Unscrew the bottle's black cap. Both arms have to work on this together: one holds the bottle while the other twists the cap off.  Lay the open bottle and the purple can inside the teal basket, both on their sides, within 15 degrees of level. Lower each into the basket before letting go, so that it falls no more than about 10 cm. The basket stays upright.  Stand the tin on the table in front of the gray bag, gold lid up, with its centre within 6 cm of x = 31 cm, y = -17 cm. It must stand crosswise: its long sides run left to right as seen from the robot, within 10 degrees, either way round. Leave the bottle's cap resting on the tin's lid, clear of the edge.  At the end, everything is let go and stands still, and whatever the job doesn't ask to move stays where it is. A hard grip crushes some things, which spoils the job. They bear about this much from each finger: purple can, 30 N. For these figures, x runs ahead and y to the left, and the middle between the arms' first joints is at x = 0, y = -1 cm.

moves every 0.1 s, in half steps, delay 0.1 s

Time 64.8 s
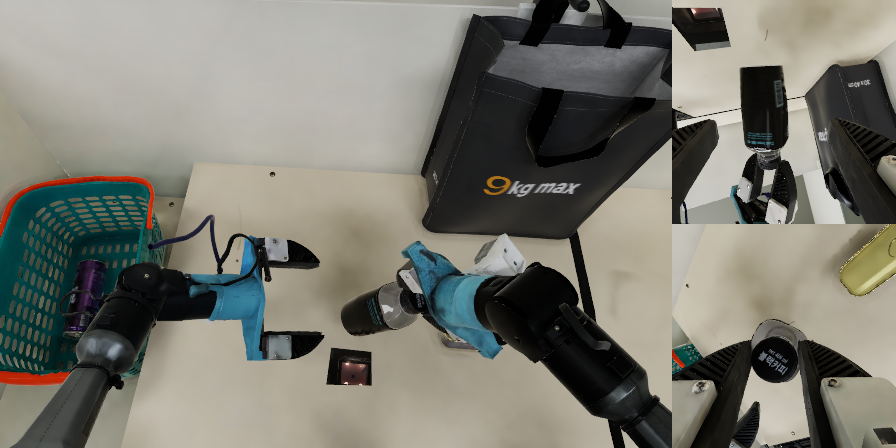C560 R532659314476589539561545435040 L498668315581554521491476597092

R470486509503504511490
R472484508503504511490
R472484508503504509490
R470484507503504509490
R470484507503502509490
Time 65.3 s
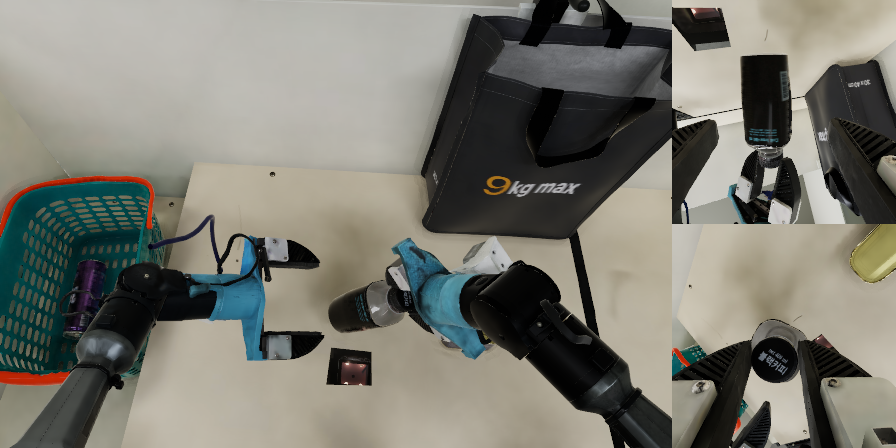C560 R528661315474589538556546432040 L498668315581554521491476597092

R480482508504502508490
R487480508504500508490
R489480507504500506490
R490480505504500506490
R490480505504498506490
R492480506504498506490
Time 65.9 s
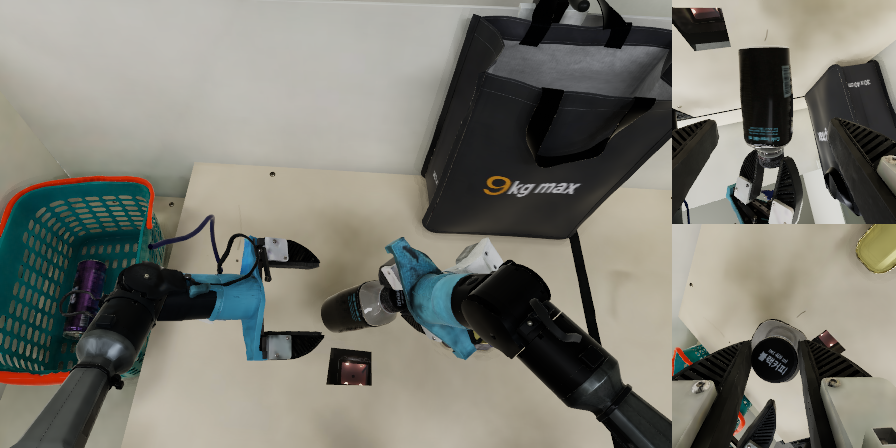C560 R526661315473588538555547431040 L498668315581554521491476597092

R492484504505498504490
R493490502
R497492501
R500494500
hold
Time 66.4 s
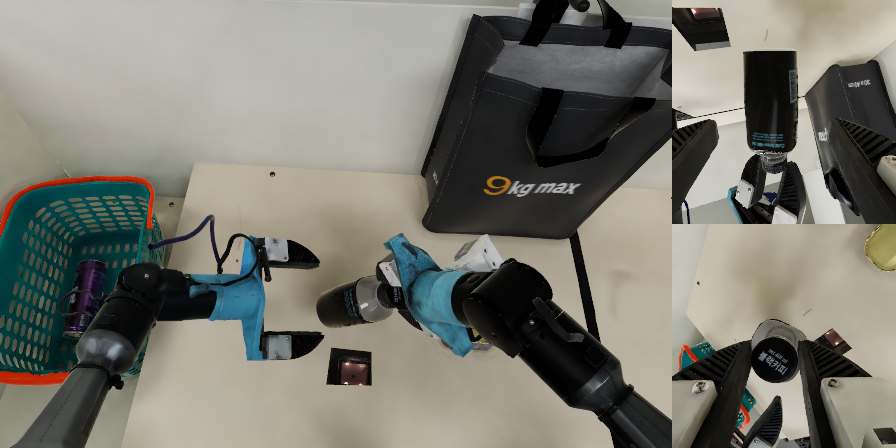C560 R525659316471587540554549432040 L498668315581554521491476597092

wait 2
L525518502
L550534501
L566546503
L571548508
L571546515504500501500
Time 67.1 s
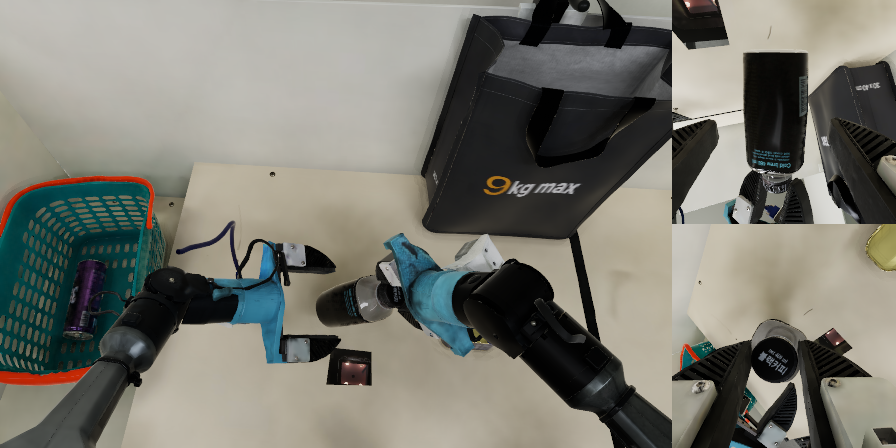C560 R525659316471587540554549432040 L507674315581554520491477597092

L558536517
L540526513
L527514509
L515504507504502501484
L510498503504502501484
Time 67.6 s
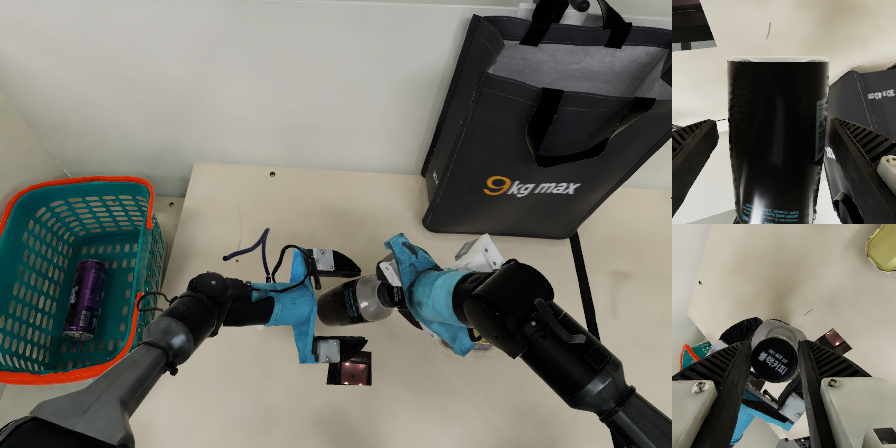C560 R525659316471587540555549432040 L515680317581555520491477597088

L505496504504502501491
L505494504
L506494502
L506494502
L504496501504502501460
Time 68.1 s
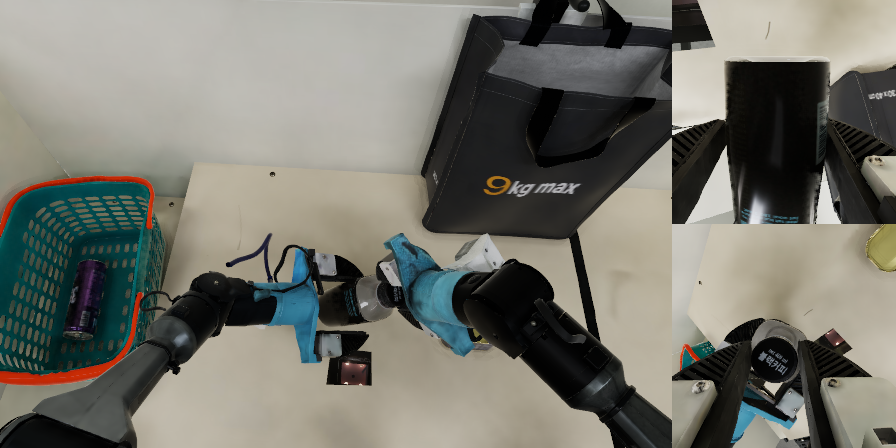C560 R525659316471587540555549432040 L516680317581555520491477597077

L501498503504500501460
L503498499502502501460
L503498499500502500460
L503498499500502500460
R499500502509488499490
